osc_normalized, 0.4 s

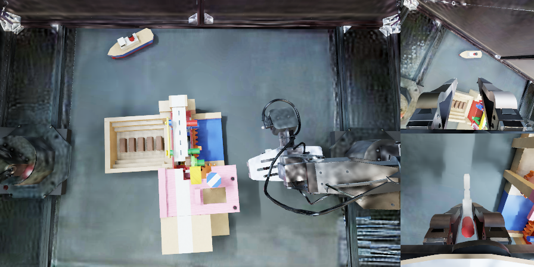R 5 -171 128, 13 3 -99, -17 98 1, 13. L 196 361 394, 44 -24 -86, 39 -81 43, 32. Camera 0 1 699, 12 0 -99, 1 -100 0

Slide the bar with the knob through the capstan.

[0.155, 0.056, 0.054, 0.061, 0.049, -0.435, 1.00, 0.000, 0.000, 0.000, 0.000, 0.000, 0.000, -0.06]
